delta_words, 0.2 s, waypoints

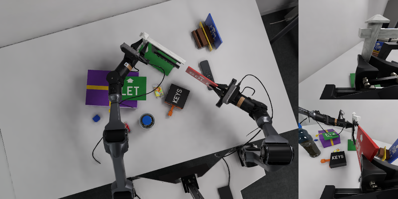R 270 1318 199, -79 31 53, 56 -2 83, 6. L -28 1311 393, 58 16 80, 81 0 -58, 21. Camera 1470, -1 99 10, 100 1 0

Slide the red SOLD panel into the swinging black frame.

R down 5 near 1 tipnear 1 close 6 L right 0 close 13
